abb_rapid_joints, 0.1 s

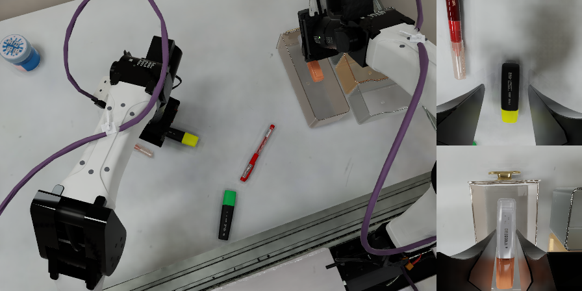R joints -2 107 77 -24 0 0, 452 -322 81, 58 -3 -82, -4 -100 1, 22. L joints -35 142 128 -76 -15 -84, 399 48 29, 13 22 -97, 77 -64 -4, 53. Camera 142 4 753, 24 -9 -97, -34 -94 0
T_ROB_R: MoveAbsJ [-2.1,107.1,76.6,-24.0,0.0,0.4], vmax, fine, tool0;
T_ROB_R: g_MoveTo 22.5;
T_ROB_L: MoveAbsJ [-35.5,142.2,127.8,-76.2,-14.7,-83.9], vmax, fine, tool0;
T_ROB_L: g_MoveTo 53.3;

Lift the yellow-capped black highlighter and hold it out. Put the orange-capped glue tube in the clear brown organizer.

T_ROB_R: MoveAbsJ [-2.0,111.6,73.4,-17.3,0.0,0.5], vmax, fine, tool0;
T_ROB_R: g_MoveTo 0.0;
T_ROB_L: MoveAbsJ [-35.5,142.0,124.1,-71.3,-14.5,-83.4], vmax, fine, tool0;
T_ROB_L: g_MoveTo 53.7;
